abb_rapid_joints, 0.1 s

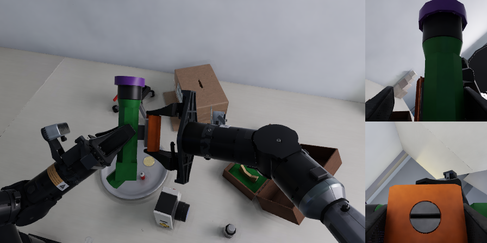R joints 28 85 -62 81 43 40, 244 54 304, 15 93 -33, -74 -11 -66, 66. L joints -38 63 -11 4 -62 -55, 236 106 304, 74 -63 25, -56 -36 74, 68. Camera 1 -67 688, 58 15 -80, 25 -97 0
T_ROB_R: MoveAbsJ [28.2,85.2,-62.1,81.2,43.0,40.1], vmax, fine, tool0;
T_ROB_R: g_MoveTo 65.9;
T_ROB_L: MoveAbsJ [-37.8,63.4,-10.7,4.5,-61.9,-54.7], vmax, fine, tool0;
T_ROB_L: g_MoveTo 67.9;

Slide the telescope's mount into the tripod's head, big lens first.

T_ROB_R: MoveAbsJ [28.1,84.8,-62.7,81.1,43.5,40.8], vmax, fine, tool0;
T_ROB_R: g_MoveTo 25.1;
T_ROB_L: MoveAbsJ [-38.4,65.7,-11.8,3.5,-64.2,-53.6], vmax, fine, tool0;
T_ROB_L: g_MoveTo 67.6;
